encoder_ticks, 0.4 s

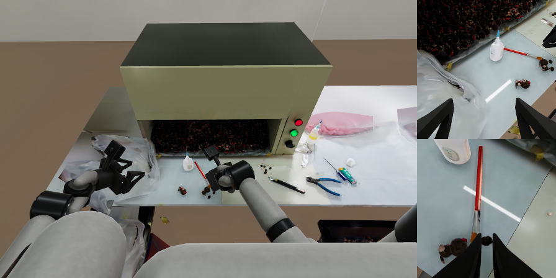R joints 10 0 -29 -97 -13 55 -7, 501 39 55, 49 30 -82, 52 -86 0, 11. L joints 35 51 27 -124 26 18 -44, 456 295 173, 66 -53 -53, -64 -77 -1, 63. Torso joints 720. Base. Camera 66 57 717, 69 0 -72, 0 -100 -1
2161,2044,1720,943,1899,2677,1965,11,2446,2625,2356,636,2340,2258,1550,63,720,0,0,2048

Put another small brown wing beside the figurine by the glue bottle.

2156,2030,1661,972,1887,2677,1960,5,2446,2625,2356,636,2340,2258,1550,64,720,0,0,2048
